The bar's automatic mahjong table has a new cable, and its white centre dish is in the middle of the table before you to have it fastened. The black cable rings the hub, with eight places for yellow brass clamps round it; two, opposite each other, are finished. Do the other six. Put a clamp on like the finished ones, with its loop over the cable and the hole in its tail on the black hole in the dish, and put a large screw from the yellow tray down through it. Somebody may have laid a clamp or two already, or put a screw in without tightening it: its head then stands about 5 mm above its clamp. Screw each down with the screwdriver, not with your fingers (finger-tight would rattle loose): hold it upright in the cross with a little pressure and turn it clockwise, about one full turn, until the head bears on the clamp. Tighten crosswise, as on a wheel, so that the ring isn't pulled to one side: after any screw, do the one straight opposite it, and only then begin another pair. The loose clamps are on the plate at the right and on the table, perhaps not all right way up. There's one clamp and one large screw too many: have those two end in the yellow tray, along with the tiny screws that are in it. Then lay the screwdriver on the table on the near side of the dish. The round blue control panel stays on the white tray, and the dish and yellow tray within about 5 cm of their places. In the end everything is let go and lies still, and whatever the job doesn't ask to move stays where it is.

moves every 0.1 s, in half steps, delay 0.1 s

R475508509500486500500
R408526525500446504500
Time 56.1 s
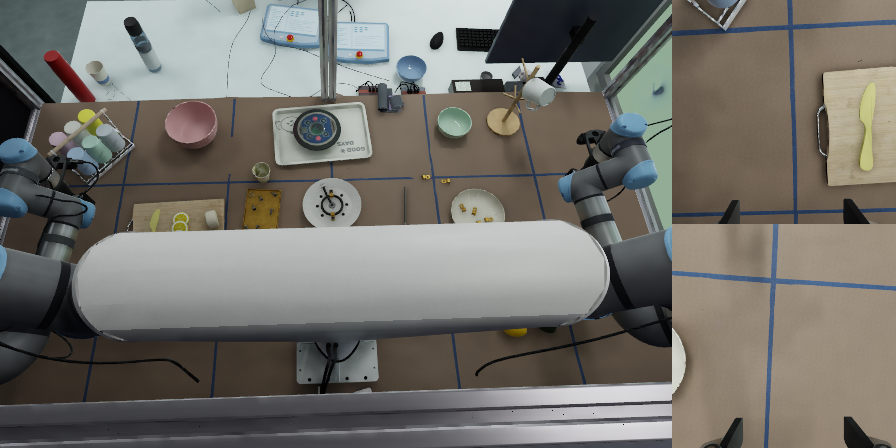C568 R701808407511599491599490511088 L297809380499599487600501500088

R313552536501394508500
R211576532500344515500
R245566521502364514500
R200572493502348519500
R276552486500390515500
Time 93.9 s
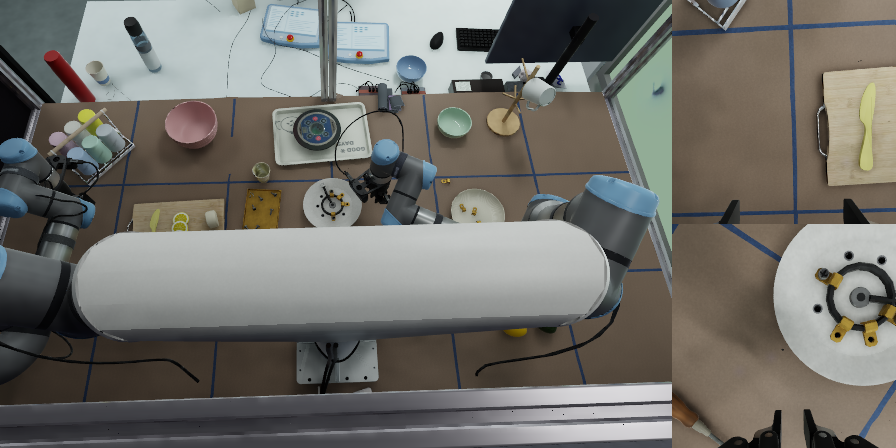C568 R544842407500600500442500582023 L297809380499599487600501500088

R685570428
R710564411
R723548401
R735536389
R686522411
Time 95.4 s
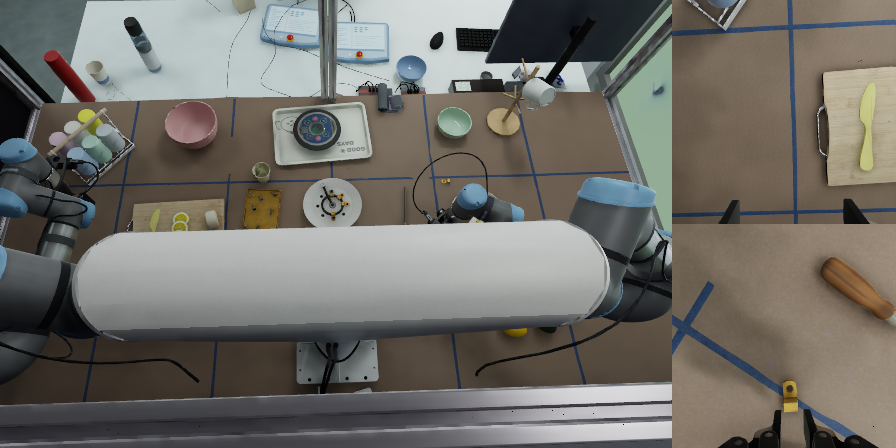C568 R599852382500600500442500582023 L297809380499599487600501500088

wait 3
R497506499500500500505
R497510499500500500505
R495514498500500500505
R495518498500500500505
R495518498
R495518498
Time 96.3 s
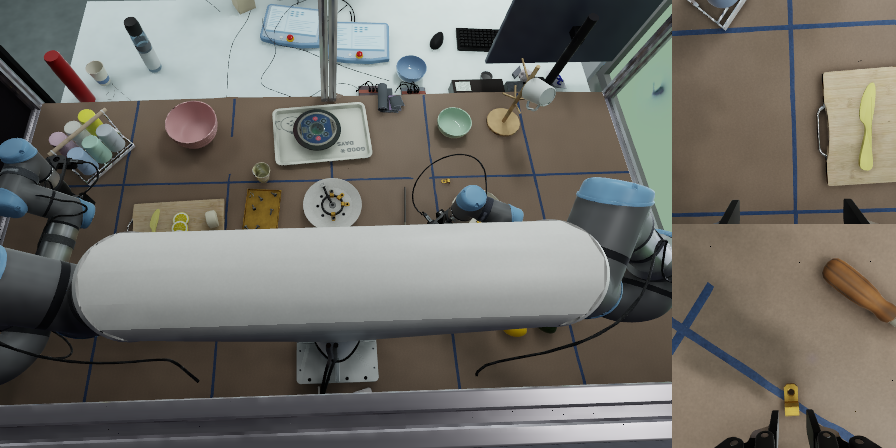C568 R599853382500600500442500582028 L297809380499599487600501500088

R497516497
R497516499
R497514499
R497512499
R497512499
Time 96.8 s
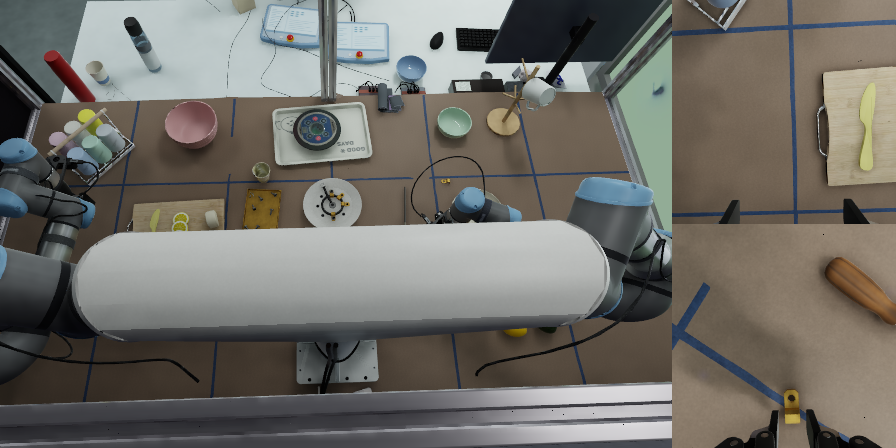C568 R598855381500600500442500582028 L297809380499599487600501500088

R497510499
R497510499
R497510499
R497510499
R498510501
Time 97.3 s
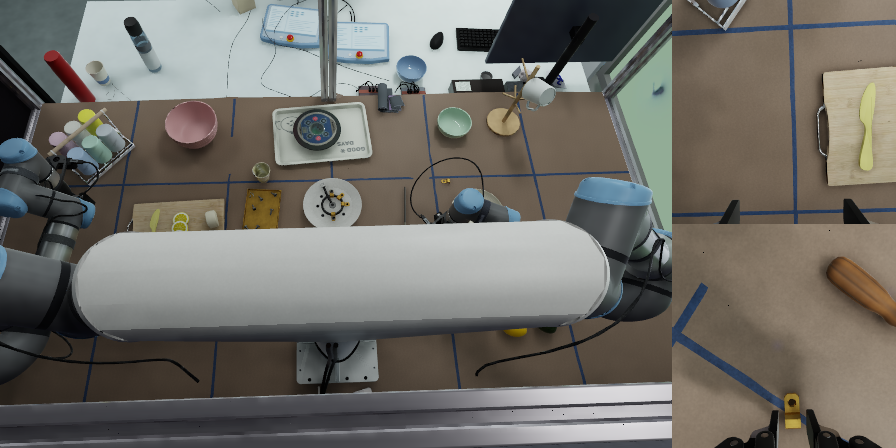C568 R598856381500600500442500582028 L297809380499599487600501500088

R498510501
R498510501500498500500
R497510499
R497510499
R499508498
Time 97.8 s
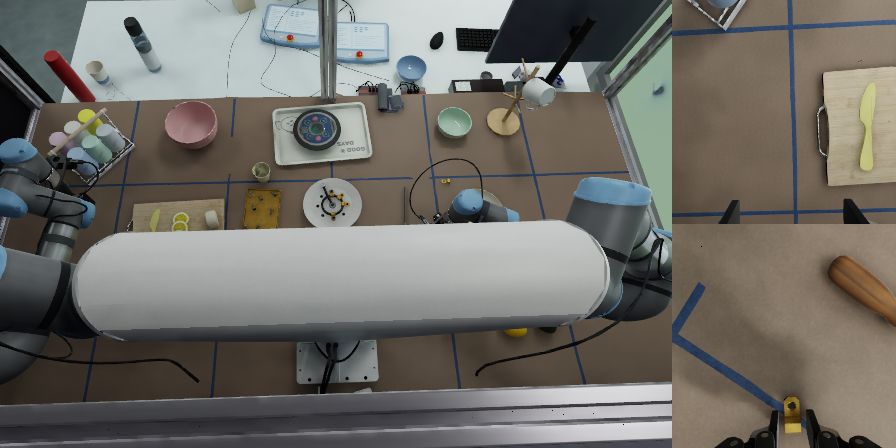C568 R598858381500600500442500581028 L297809380499599487600501500088

R500506500
R500504500
hold
hold
R501502502500500500472
R501502502500500500472
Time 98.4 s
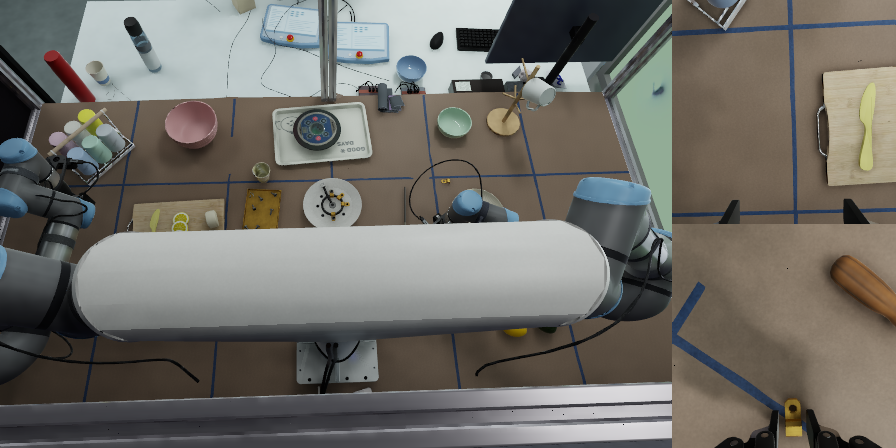C568 R598858381500600500442500581028 L297809380499599487600501500088

R500500500500500500472
R500500500
R500500500500500500481
R500500500500500500485
R500500500500500500485
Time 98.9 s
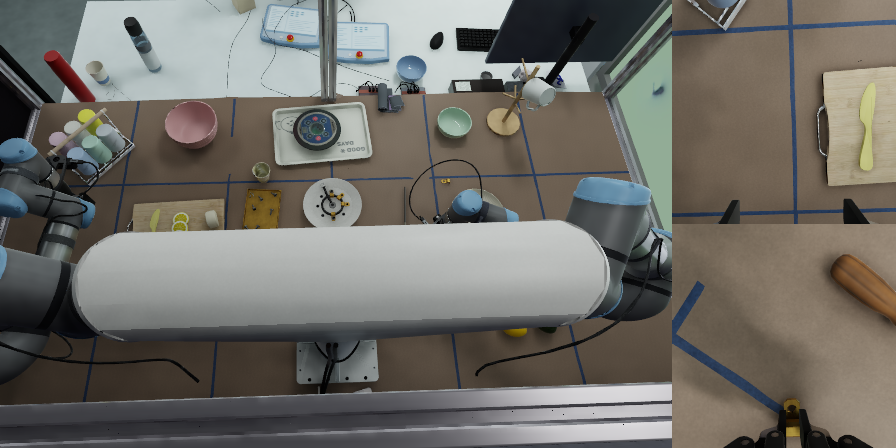C568 R598858381500600500441500581015 L297809380499599487600501500088

R500500500500500500485
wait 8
R500470500
R500440500
R484408503500484500490
R470388506500468500490
R439376511500458500490
R415370515500454500490
R393366520500464500490
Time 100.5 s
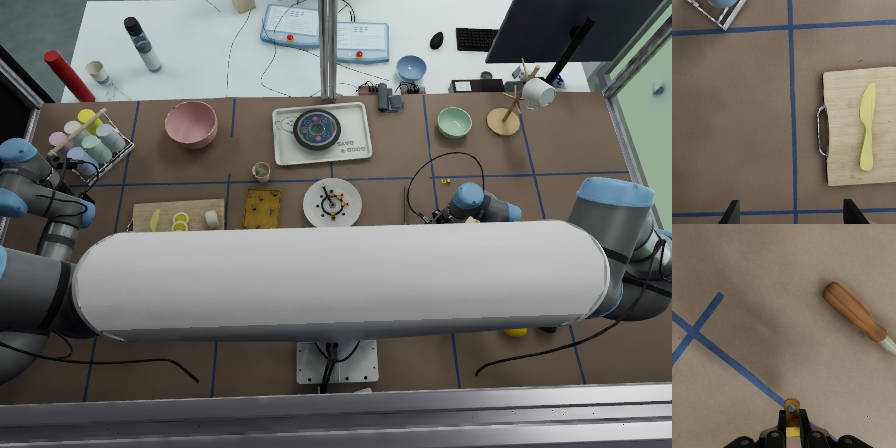C568 R593844382500600500432500573015 L297809380499599487600501500088

R383366522500476500490
R377366523500486500490
R405396517500494500490
R405396517
R402394516
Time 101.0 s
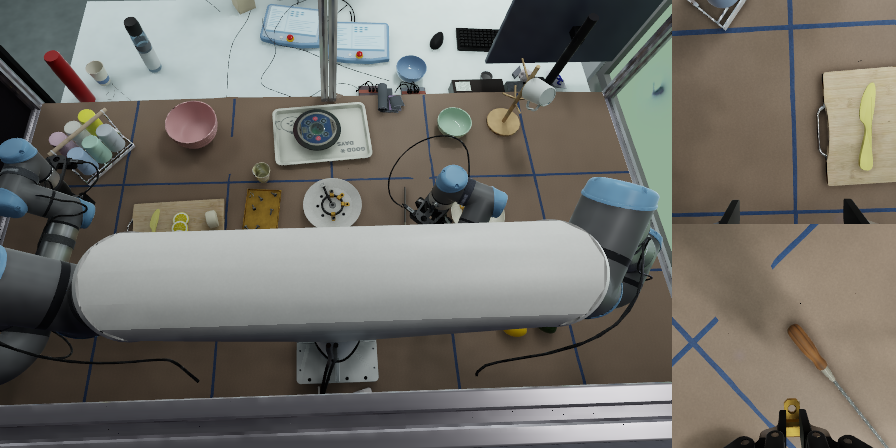C568 R576826385500600500424500565015 L297809380499599487600501500088

R391384519
R381376521
R377370523
R405398517
R435428511
